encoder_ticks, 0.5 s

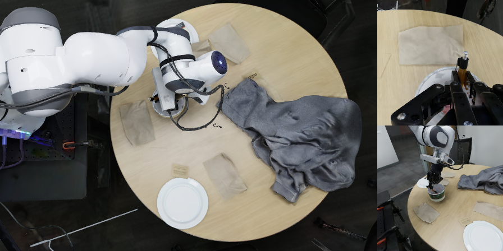R joints 1 36 5 -109 -7 111 -4, 456 36 119, -56 -12 -82, -22 97 1, 14. Camera 552 -211 1381, 0 12 -99, 100 -4 0
2062,2456,2107,806,1973,3306,2007,14

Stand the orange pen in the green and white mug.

2062,2472,2105,823,1962,3302,2007,0
